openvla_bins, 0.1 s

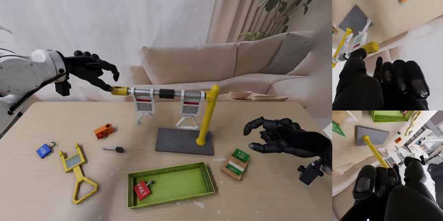R 226 78 413, -96 19 19, 1 72 -70, 25, tips -12 -133 200, 8 -165 202, -4 -123 119, -5 -129 104, 21 -117 96. L -186 -89 519, 64 57 51, 10 -72 69, 41, tips -24 133 205, -1 177 197, -4 127 108, 4 136 94, 15 128 80. Camera 622, -1 -70 -72

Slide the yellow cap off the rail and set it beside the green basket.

128 128 128 128 128 128 70 128 128 128 128 128 128 128 128 128 128 128 128 128 128 128 132 132 131 128 128 128 121 128 128 128 128 128 128 128 128 128 128 128 128 128 128 128
